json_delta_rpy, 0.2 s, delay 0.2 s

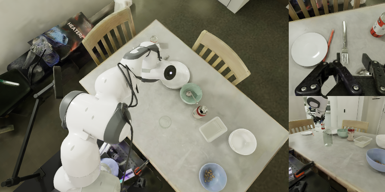R 616 313 124, 16 63 -76, 97 -26 -1, 51. Camera 259 -50 1107, 19 20 -96, 73 -69 -1

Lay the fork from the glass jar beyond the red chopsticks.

{"arm": {"position": {"x": -0.2, "y": 0.1, "z": 0.4}, "grip": 0.57}}
